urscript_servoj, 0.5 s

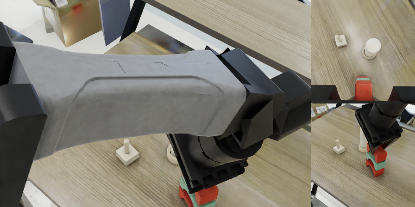R joints -21 86 60 -61 -28 -85, 255 -51 86, 21 43 -88, 90 -43 1, 26. Camera -18 -200 621, 49 42 -76, 65 -76 0
servoj([-0.3606, 1.4997, 1.0549, -1.0719, -0.4930, -1.4758])
rq_move(164)

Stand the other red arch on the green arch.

servoj([-0.3605, 1.4997, 1.0484, -1.0670, -0.4909, -1.4759])
rq_move(189)
